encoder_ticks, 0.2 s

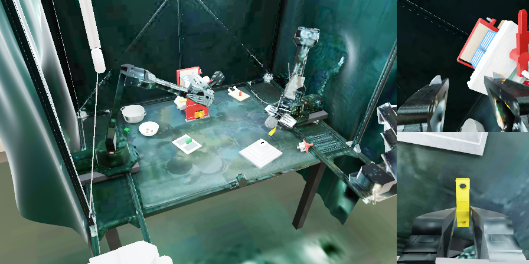R joints 42 -10 53 -12 54 23, -110 -298 63, 19 2 -98, 87 45 18, 13. L joints -11 20 7 85 90 -59, 122 28 272, 99 -15 -8, -15 -52 -84, 43. Camera -1021 484 936, 73 -30 -62, -38 -93 0
2529,1931,2646,1914,2663,2313,13,1926,2271,2127,3012,3076,1376,43

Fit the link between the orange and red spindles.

2500,1974,2584,1852,2708,2323,0,1921,2193,2123,2997,3024,1518,44
